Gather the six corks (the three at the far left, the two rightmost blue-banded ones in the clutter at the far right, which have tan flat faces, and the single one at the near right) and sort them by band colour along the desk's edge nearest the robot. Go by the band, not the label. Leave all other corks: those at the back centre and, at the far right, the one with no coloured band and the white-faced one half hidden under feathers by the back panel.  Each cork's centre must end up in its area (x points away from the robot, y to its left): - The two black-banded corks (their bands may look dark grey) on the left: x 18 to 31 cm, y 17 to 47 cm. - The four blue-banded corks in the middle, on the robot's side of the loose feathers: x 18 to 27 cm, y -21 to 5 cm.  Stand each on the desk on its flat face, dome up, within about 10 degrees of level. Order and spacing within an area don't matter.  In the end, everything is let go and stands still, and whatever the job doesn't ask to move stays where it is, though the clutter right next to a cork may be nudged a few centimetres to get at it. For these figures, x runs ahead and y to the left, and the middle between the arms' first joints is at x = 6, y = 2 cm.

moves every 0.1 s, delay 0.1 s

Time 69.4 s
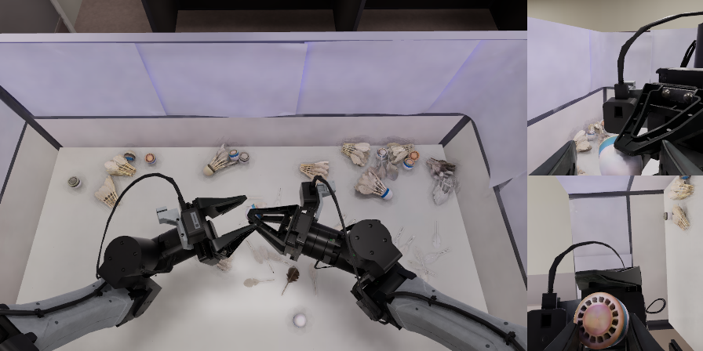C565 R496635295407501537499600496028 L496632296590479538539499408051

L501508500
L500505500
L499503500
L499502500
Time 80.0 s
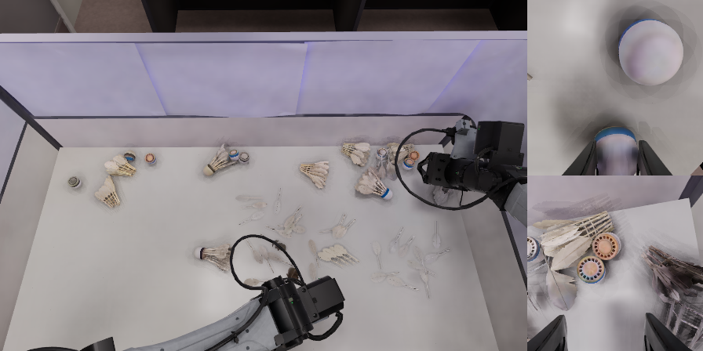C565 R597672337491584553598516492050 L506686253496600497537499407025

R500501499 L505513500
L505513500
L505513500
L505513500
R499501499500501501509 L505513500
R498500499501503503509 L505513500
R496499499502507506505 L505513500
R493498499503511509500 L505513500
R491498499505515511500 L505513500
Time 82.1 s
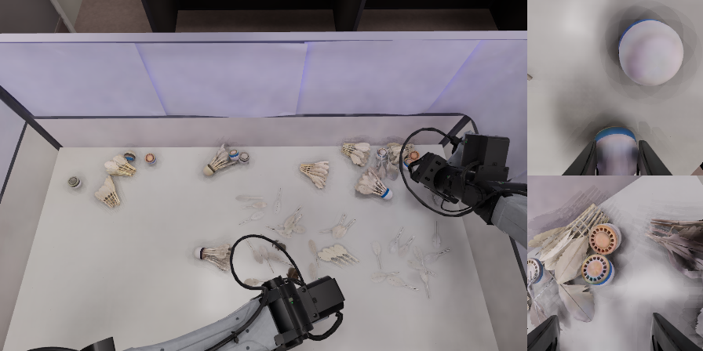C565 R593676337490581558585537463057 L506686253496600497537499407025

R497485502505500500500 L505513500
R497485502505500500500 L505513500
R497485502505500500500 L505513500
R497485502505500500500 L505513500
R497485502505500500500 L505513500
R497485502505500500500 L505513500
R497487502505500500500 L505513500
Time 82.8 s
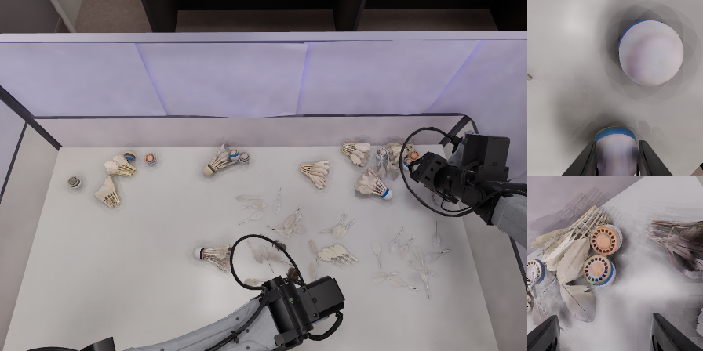C565 R593674337490580560585538463057 L506686253496600497537499407025

R497492502503500500500 L505513500
R499498501 L505513500
L505513500
L505513500
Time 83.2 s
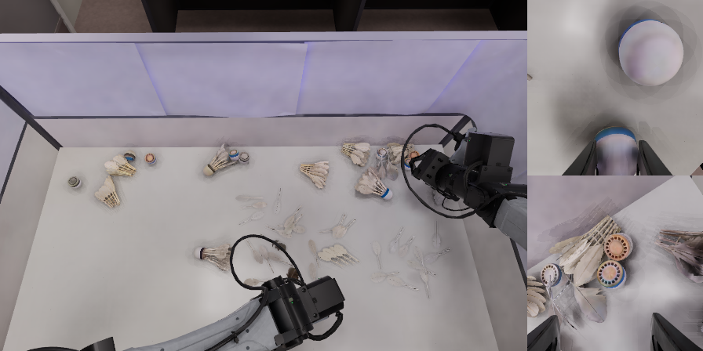C565 R593671337490578562585539465057 L506686253496600497537499407025

L505513500
L505513500
L505513500
L505513500
L505513500
L505513500
L505513500
R498505502500501498500 L505512500
R496509504499503497500 L505511500
R494519510499505495500 L504509500
R494528515498507494500 L503507500
R498527514498506495500 L503507500
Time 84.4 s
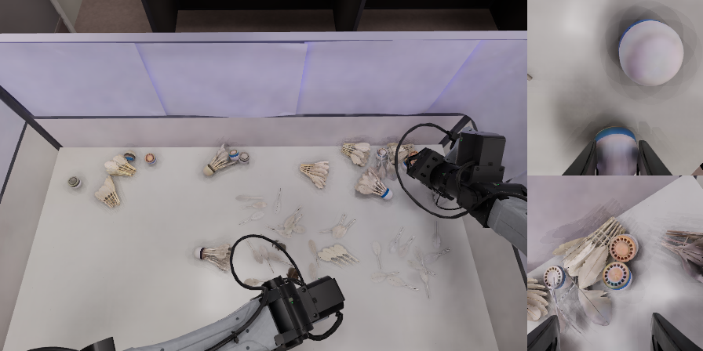C565 R590674339495578562586536462057 L506686253496600497537499407025

R501523515499505496500 L502505500
R504513518502504497500 L501504500
R504510520503503498500 L501503500
R502510517502502498500 L501502500
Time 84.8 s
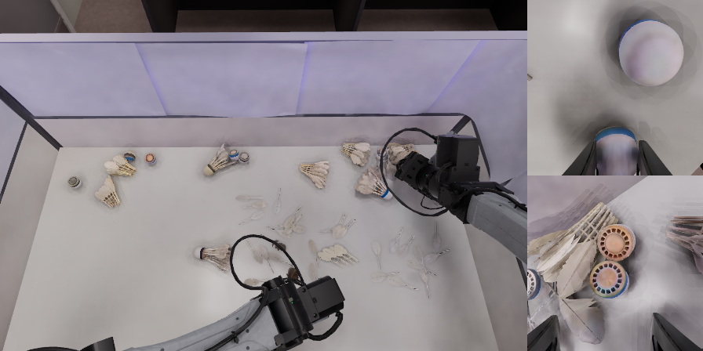C565 R590681341500579561585532459057 L506686253496600497537499407025

R501511514 L501502500
R500509513
R500509513 L500501500
R501510512
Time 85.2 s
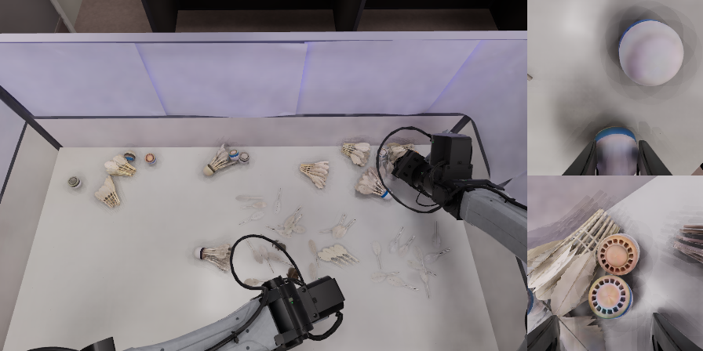C565 R589684344501579561585531458057 L506686253496600497537499407025

R501509510
R501508510
R501509509
R501509508
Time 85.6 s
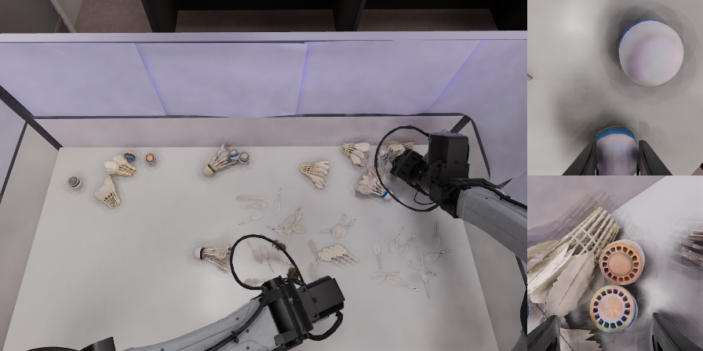C565 R589685345501579562585532458057 L506686253496600497537499407025

R501507506
R501506505
R500506504
R501506504
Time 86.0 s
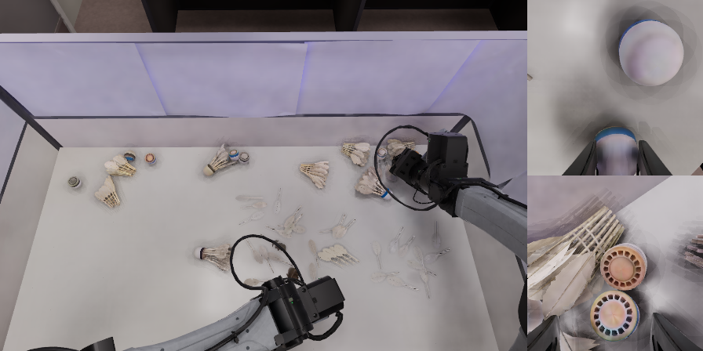C565 R589686346501579562585532458057 L506686253496600497537499407025

R501506504
R500506504
R501506504
R501506505
R501506505
R501506504
R501506504
R500506504
R501506504
R501506504
R501506504
R500506504
R501506504
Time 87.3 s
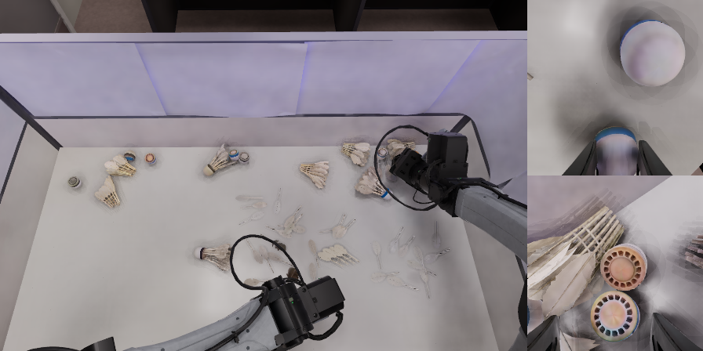C565 R589686346501578562585532458057 L506686253496600497537499407025

R501506503
R500506502
R500506502
R500506502
R500506502
R500506502
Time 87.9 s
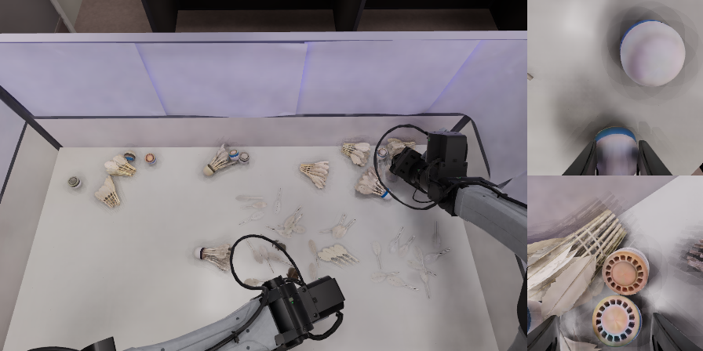C565 R589686347501578562585532459057 L506686253496600497537499407025

R500506500
R500506499
R500506499
R500506499
R500506499
R500506499
R500506499
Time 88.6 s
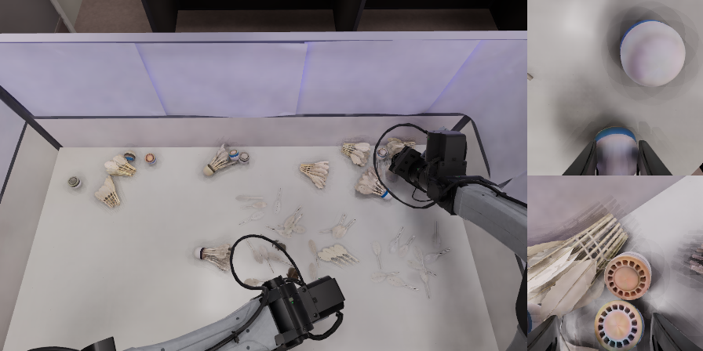C565 R589686347501578562585532458057 L506686253496600497537499407025

R500505499
R500505499
R500506499499499499495
R499507499499498498495
R498507499499496495493
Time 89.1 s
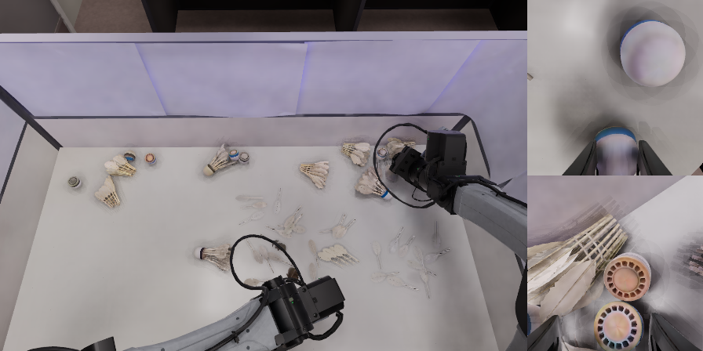C565 R590686348502578563585531458053 L506686253496600497537499407025

R497508497498494493500
R497508497498493492500
R496507496498493493500
R497507496498494495500
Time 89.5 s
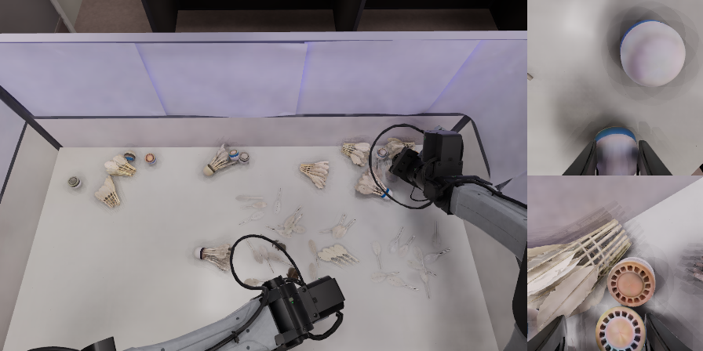C565 R589686348505577563589526462049 L506686253496600497537499407025

R498507495498496497500
R498506495498497498500
R498506495498498499500
R498506495498498499500
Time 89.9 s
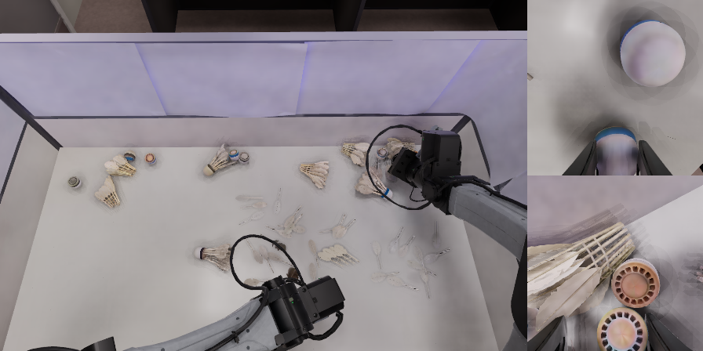C565 R589687348505577563590524463049 L506686253496600497537499407025

R498506495498498500500
R498506495498498500500
R498506495498498500500
R498506495498498500500
R498506495498498500500
R498506495
R498506495
R498506495
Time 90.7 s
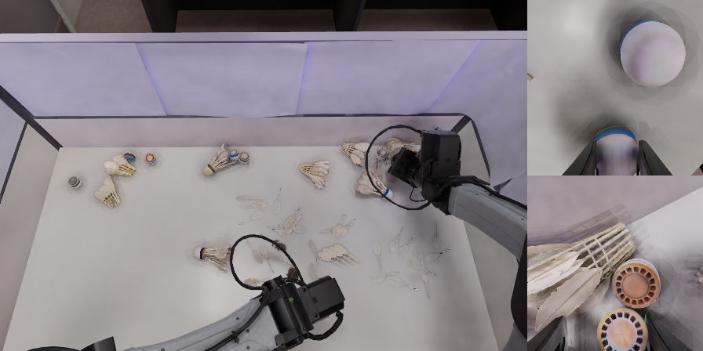C565 R589687348505577563591523464049 L506686253496600497537499407025

R499506495
R499506495
R499506495
R499506495
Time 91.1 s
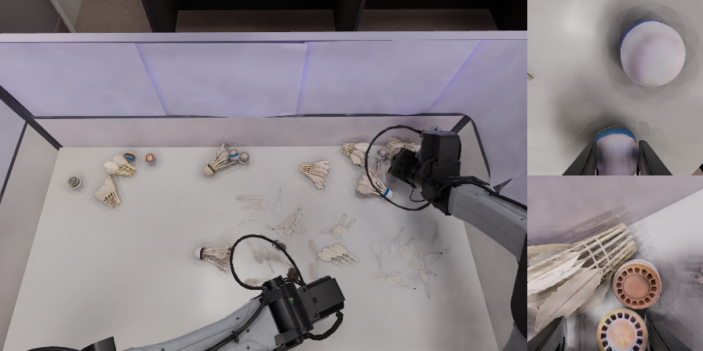C565 R589687348505577564591523465048 L506686253496600497537499407025

R499506495
R499506495
R499505495
R499505495
R499505495
R499505495
R499505495
R499506495
R499506495
R499506495
R499506495
R499505495
R499506495
R499506495
R499505495
R499505495
R499506495497498500500
R499506495497496499500
R498506494497493498500
R498506494496490496500
R498506494496489497500
R499506494496490497500
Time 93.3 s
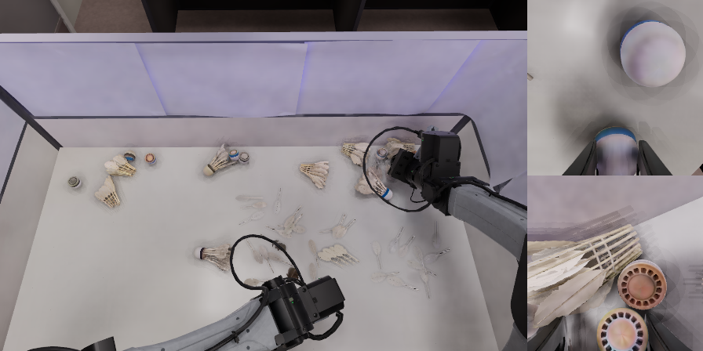C565 R588687348503577564595518473048 L506686253496600497537499407025

R499506494497493499500
R499506494497496500500
R500505494497498501500
R501505494497499501500
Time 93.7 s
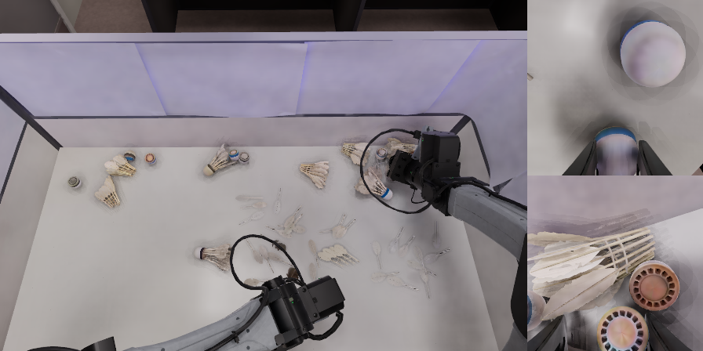C565 R588687348502577564596516477048 L506686253496600497537499407025

R501505494497499502500
R501505494497499502500
R501505494497500502500
R501505494497500501500
